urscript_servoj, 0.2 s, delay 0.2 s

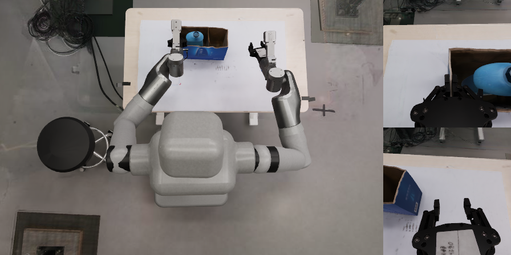R joints 0 44 -4 -115 56 47 -18, 512 -295 214, 83 11 -55, 14 -99 1, 41. L joints -29 10 43 -90 -61 40 59, 572 65 154, 79 1 -62, 2 -100 0, 4. Camera -10 7 1323, 13 -1 -99, 1 -100 1
servoj([0.0039, 0.7741, -0.0719, -1.9991, 0.9716, 0.8217, -0.3102]) # right
rq_move(104) # right
servoj([-0.5072, 0.1798, 0.7485, -1.5732, -1.0663, 0.6901, 1.0243]) # left
rq_move(242) # left

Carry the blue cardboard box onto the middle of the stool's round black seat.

rq_move(102) # right
servoj([-0.5136, 0.1752, 0.7400, -1.5861, -1.0790, 0.7081, 1.0416]) # left
rq_move(255) # left
